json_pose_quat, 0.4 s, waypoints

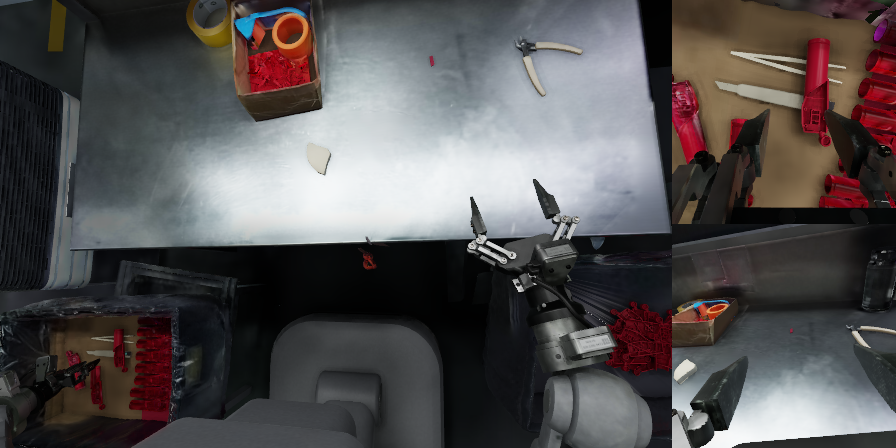R 417 -329 174, 93 26 -25, 27 -96 -2, 88. L 21 710 -236, 25 2 -97, 21 -98 3, 46. Camera 301 -206 781, 11 20 -97, 2 -98 -20
{"right": {"position": [0.417, -0.329, 0.174], "rotation": [0.089, -0.785, -0.101, -0.605], "gripper": 0.088}, "left": {"position": [0.021, 0.710, -0.236], "rotation": [0.003, 0.986, 0.107, 0.129], "gripper": 0.046}}

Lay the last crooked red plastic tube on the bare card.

{"left": {"position": [0.040, 0.688, -0.230], "rotation": [0.034, 0.986, 0.090, 0.138], "gripper": 0.048}}
